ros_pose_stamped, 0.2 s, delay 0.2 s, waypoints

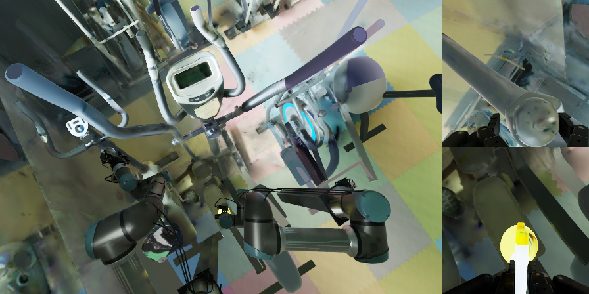R 187 146 500, 0 0 -100, -53 -85 0, 16. L 846 489 860, 80 20 -56, 36 59 72, 73. Camera 357 71 2074, 16 -10 -98, -52 -85 0
right_pose: {position: {x: 0.1866, y: 0.1462, z: 0.5000}, orientation: {x: 0.961, y: -0.275, z: 0.000, w: 0.000}}
right_gripper: {position: 0.0161}
left_pose: {position: {x: 0.8458, y: 0.4892, z: 0.8597}, orientation: {x: 0.349, y: 0.811, z: 0.285, w: 0.372}}
left_gripper: {position: 0.0731}

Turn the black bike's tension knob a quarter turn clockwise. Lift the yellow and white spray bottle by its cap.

right_pose: {position: {x: 0.1886, y: 0.1473, z: 0.5113}, orientation: {x: 0.960, y: -0.280, z: 0.000, w: 0.000}}
right_gripper: {position: 0.0001}
left_pose: {position: {x: 0.8352, y: 0.4919, z: 0.8767}, orientation: {x: 0.376, y: 0.800, z: 0.295, w: 0.363}}
left_gripper: {position: 0.0722}
